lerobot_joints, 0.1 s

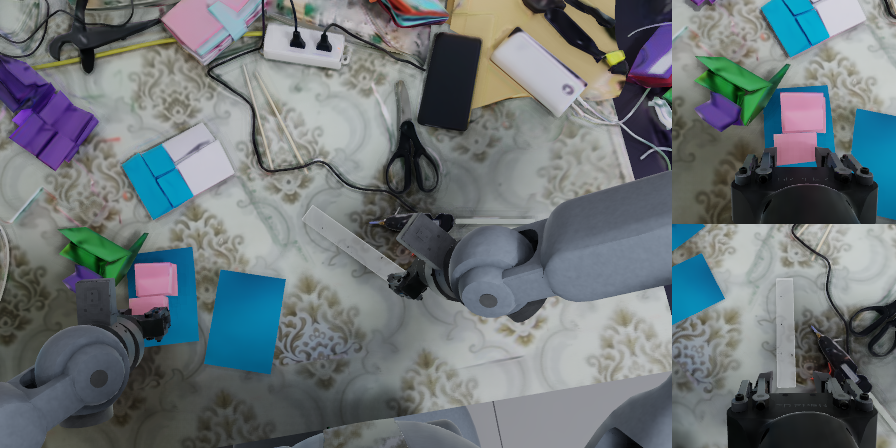R joints -141 -47 70 134 116 -21 39, 295 -107 86, 22 22 -95, 70 -72 0, 48. L joints 155 4 -77 -135 -115 22 -50, 290 274 61, 31 -4 -95, -11 -99 1, 44. Camera 152 13 1149, 20 -3 -98, -16 -99 0
{"right_j1.pos": -141.4, "right_j2.pos": -46.9, "right_j3.pos": 69.5, "right_j4.pos": 133.9, "right_j5.pos": 116.0, "right_j6.pos": -20.9, "right_j7.pos": 39.4, "right_grip.pos": 47, "left_j1.pos": 155.5, "left_j2.pos": 3.8, "left_j3.pos": -77.3, "left_j4.pos": -135.2, "left_j5.pos": -114.8, "left_j6.pos": 22.0, "left_j7.pos": -50.0, "left_grip.pos": 44}

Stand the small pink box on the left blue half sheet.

{"right_j1.pos": -142.0, "right_j2.pos": -48.0, "right_j3.pos": 70.2, "right_j4.pos": 133.4, "right_j5.pos": 116.7, "right_j6.pos": -20.6, "right_j7.pos": 39.7, "right_grip.pos": 47, "left_j1.pos": 155.5, "left_j2.pos": 3.9, "left_j3.pos": -77.3, "left_j4.pos": -135.2, "left_j5.pos": -114.8, "left_j6.pos": 22.0, "left_j7.pos": -50.1, "left_grip.pos": 42}
